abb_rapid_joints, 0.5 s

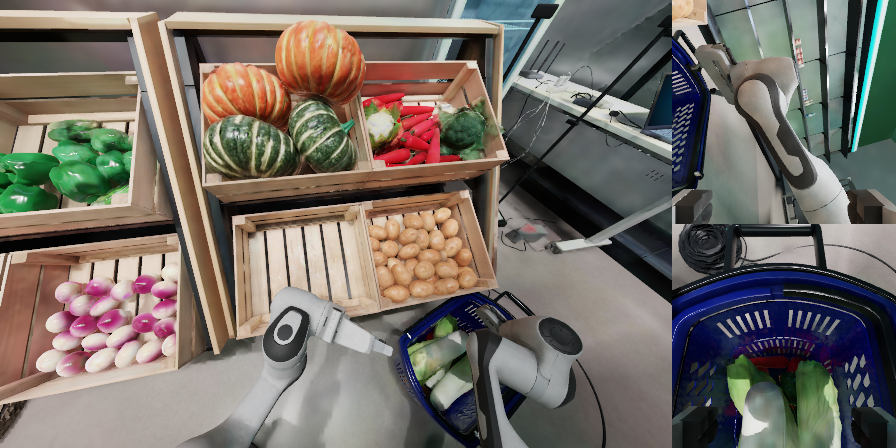R joints 17 19 -25 -87 -2 118 77, 697 -335 432, 23 -19 -96, -61 -79 1, 77. L joints -7 -18 5 -123 -90 95 77, 470 37 624, 5 -100 0, -27 -1 96, 77. Camera 357 120 1160, 58 25 -78, 43 -90 2
T_ROB_R: MoveAbsJ [16.6,18.6,-25.5,-86.8,-1.5,118.5,76.7], vmax, fine, tool0;
T_ROB_R: g_MoveTo 76.6;
T_ROB_L: MoveAbsJ [-6.8,-17.7,4.6,-123.3,-89.9,95.4,76.5], vmax, fine, tool0;
T_ROB_L: g_MoveTo 77.2;

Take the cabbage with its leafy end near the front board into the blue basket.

T_ROB_R: MoveAbsJ [18.8,11.0,-25.3,-92.8,-4.2,116.1,78.2], vmax, fine, tool0;
T_ROB_R: g_MoveTo 78.0;
T_ROB_L: g_MoveTo 77.9;
